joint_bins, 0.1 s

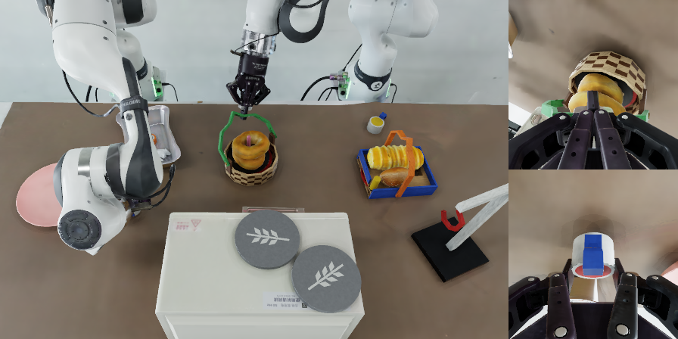R joints 14 39 -10 -81 8 81 -2, 528 -316 33, -64 -3 -77, 9 -100 -4, 44. L joints -24 -13 -40 -147 40 160 60, 297 -30 107, 51 -18 -84, -29 89 -36, 1. Camera 1059 -40 887, -59 4 -80, 2 100 3

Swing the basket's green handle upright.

128 127 128 127 128 129 128 12 112 128 148 126 102 131 148 0
